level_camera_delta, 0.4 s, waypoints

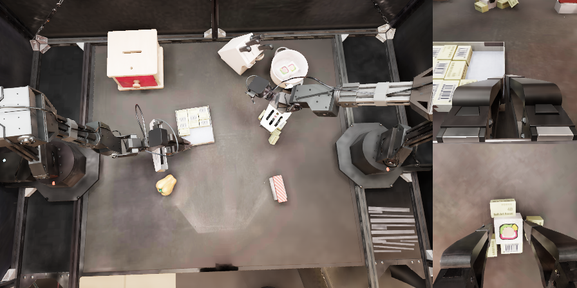R 173 888 287, -13 99 10, 60 0 80, 39. L -88 890 196, 90 43 13, 15 -1 -99, 1. Camera 917, 0 98 22, 100 0 0

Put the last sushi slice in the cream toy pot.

R501503500500500499498 L500500500500500500499
